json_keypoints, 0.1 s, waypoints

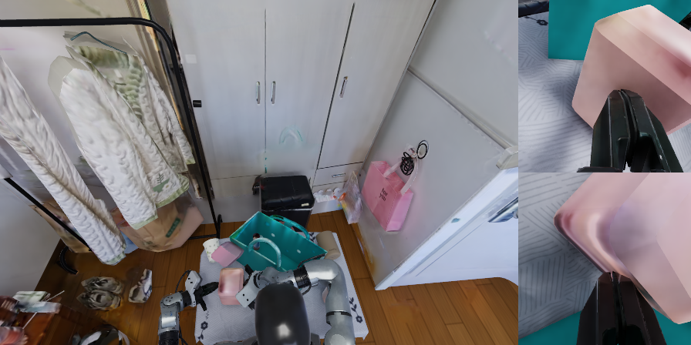R 236 100 94, 17 48 -86, 64 61 47, 0. L 240 204 93, 45 -84 -30, -78 -53 33, 0. Camera -68 68 1039, 67 -3 -74, -4 -100 1
{"right": {"points": [216.3, 42.2, 197.3, 229.7, 94.2, 89.5, 242.6, 106.4, 98.8]}, "left": {"points": [186.2, 305.0, 129.8, 232.0, 198.7, 96.6, 247.6, 209.4, 90.0]}}

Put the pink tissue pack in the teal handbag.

{"right": {"points": [215.4, 46.5, 200.0, 228.6, 101.5, 93.7, 241.4, 113.5, 103.4]}, "left": {"points": [186.0, 298.7, 129.4, 229.5, 191.0, 97.6, 245.3, 201.3, 90.7]}}
